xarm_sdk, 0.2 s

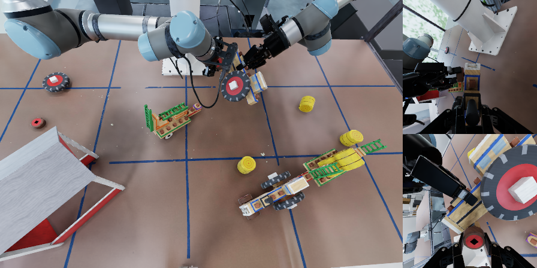R 257 131 209, -49 42 -76, 70 -34 -63, 52. L 294 219 212, 15 -73 -67, -34 60 -73, 33. Camera 803 5 700, -42 7 -90, 6 100 5
right.set_servo_cartesian([257.0, 131.3, 208.6, -140.4, -7.3, 58.0])
right.set_gripper_position(501)
left.set_servo_cartesian([293.9, 218.6, 212.1, -132.4, -9.0, -160.3])
left.set_gripper_position(316)

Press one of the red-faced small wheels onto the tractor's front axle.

right.set_servo_cartesian([258.6, 128.7, 211.4, -140.4, -7.4, 58.0])
right.set_gripper_position(408)
left.set_servo_cartesian([294.3, 217.2, 213.9, -132.0, -8.9, -160.4])
left.set_gripper_position(218)
